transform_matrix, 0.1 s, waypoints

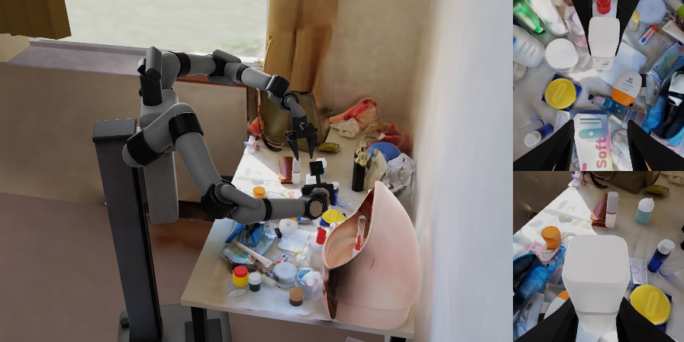R 471 -89 196, -4 90 -44, 100 6 2, 29. L 464 8 271, 7 -51 -86, -100 -9 -3, 44. Camera 97 -1530 1287, 11 82 -56, 99 -13 0
right matrix: -0.041 0.998 -0.045 0.471 0.441 0.058 0.895 -0.089 0.896 0.017 -0.443 0.196; gripper: 0.029
left matrix: 0.064 -0.995 0.073 0.464 -0.855 -0.092 -0.511 0.008 0.515 -0.030 -0.856 0.271; gripper: 0.044

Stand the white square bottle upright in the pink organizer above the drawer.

right matrix: 0.035 0.994 0.102 0.474 0.441 -0.107 0.891 -0.120 0.897 0.014 -0.442 0.211; gripper: 0.018
left matrix: 0.154 -0.976 0.153 0.468 -0.812 -0.213 -0.543 0.027 0.563 -0.040 -0.825 0.260; gripper: 0.045
